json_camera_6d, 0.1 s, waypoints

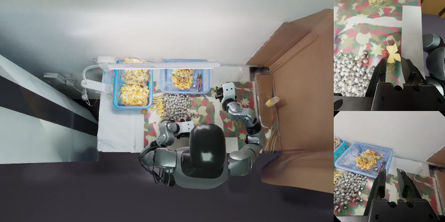R 255 -113 995, -19 -71 68, 98 -21 5, 22. L 114 98 1062, 68 14 72, 5 97 -24, 28. Camera 1129, 0 -22 -98
{"right": {"position": [0.255, -0.113, 0.995], "rotation": [-0.108, -0.676, -0.729, 0.975, -0.214, 0.054], "gripper": 0.022}, "left": {"position": [0.114, 0.098, 1.062], "rotation": [0.732, -0.199, -0.651, 0.054, 0.970, -0.236], "gripper": 0.028}}

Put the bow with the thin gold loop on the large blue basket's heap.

{"right": {"position": [0.255, -0.113, 0.995], "rotation": [-0.112, -0.676, -0.728, 0.976, -0.213, 0.048], "gripper": 0.022}, "left": {"position": [0.072, 0.063, 1.012], "rotation": [0.616, -0.231, -0.753, 0.095, 0.971, -0.220], "gripper": 0.021}}
